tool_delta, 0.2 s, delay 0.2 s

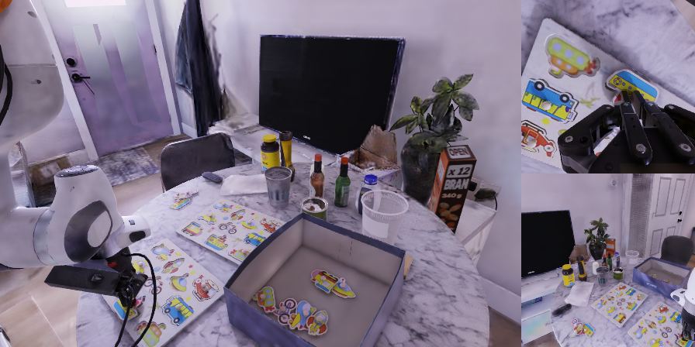R -346 570 458, -1 100 -2, -98 0 22, 12. Camera 599, -3 48 88, 100 6 0

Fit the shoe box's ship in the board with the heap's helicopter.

R493500511500498499488
